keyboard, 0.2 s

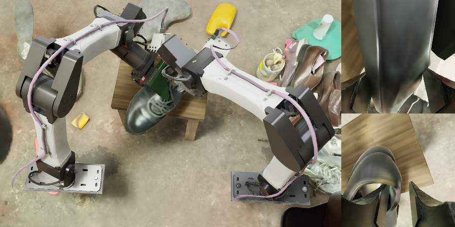R 61 926 379, 16 89 44, 83 12 -54, 32. L -28 918 353, 72 58 -37, 40 -79 -46, 75. Camera 1292, 0 95 30, 100 0 0

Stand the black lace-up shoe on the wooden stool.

R> x5 L> x25
